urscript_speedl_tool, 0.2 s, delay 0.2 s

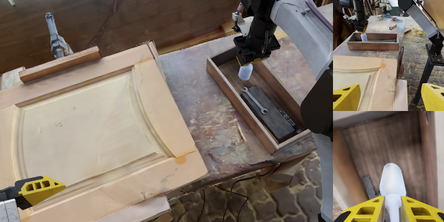R 203 594 475, 0 99 10, 96 -3 26, 15. L -183 414 56, 85 24 47, 48 0 -87, 63. Camera 703, -5 88 47, 100 6 0

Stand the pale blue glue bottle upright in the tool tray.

speedl(in_tool([0.000, 0.000, 0.002, 0.00, 0.00, 0.00]), a=5) # right
rq_move(255) # right
speedl(in_tool([0.000, 0.000, 0.000, 0.00, 0.00, 0.00]), a=5) # left
rq_move(81) # left
